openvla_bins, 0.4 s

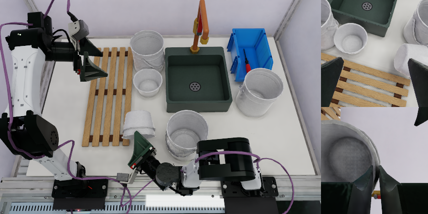R -84 101 844, -71 -64 31, -10 -35 -93, 7. L -188 -141 784, 92 -5 40, 28 79 -54, 87. Camera 943, -1 -48 -88

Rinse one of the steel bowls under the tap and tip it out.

128 128 127 129 128 126 0 128 128 128 128 128 128 255
